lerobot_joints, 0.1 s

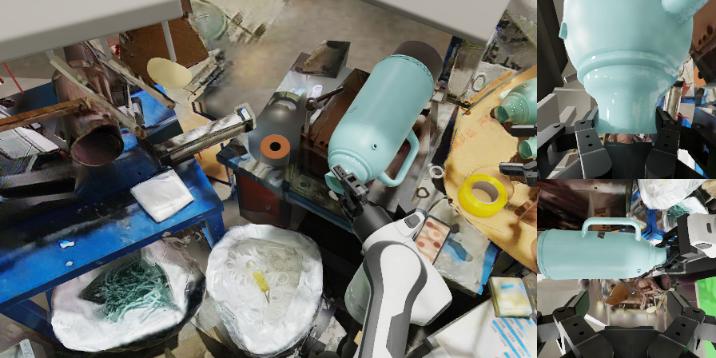R joints 8 -10 -31 -111 54 95 33, 537 -339 506, 30 80 -52, -94 35 0, 85. L joints 59 -71 -94 -114 22 135 -61, 531 -52 343, 81 58 -7, -2 -9 -100, 57. Camera 20 24 1147, 52 8 -85, 14 -99 0
{"right_j1.pos": 7.6, "right_j2.pos": -9.7, "right_j3.pos": -30.8, "right_j4.pos": -111.0, "right_j5.pos": 53.9, "right_j6.pos": 95.3, "right_j7.pos": 33.3, "right_grip.pos": 100, "left_j1.pos": 58.7, "left_j2.pos": -70.6, "left_j3.pos": -94.2, "left_j4.pos": -114.4, "left_j5.pos": 22.0, "left_j6.pos": 134.6, "left_j7.pos": -60.6, "left_grip.pos": 67}

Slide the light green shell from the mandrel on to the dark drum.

{"right_j1.pos": 7.6, "right_j2.pos": -9.7, "right_j3.pos": -30.8, "right_j4.pos": -111.0, "right_j5.pos": 53.9, "right_j6.pos": 95.3, "right_j7.pos": 33.3, "right_grip.pos": 100, "left_j1.pos": 64.2, "left_j2.pos": -71.3, "left_j3.pos": -95.9, "left_j4.pos": -108.4, "left_j5.pos": 21.3, "left_j6.pos": 134.1, "left_j7.pos": -59.9, "left_grip.pos": 19}
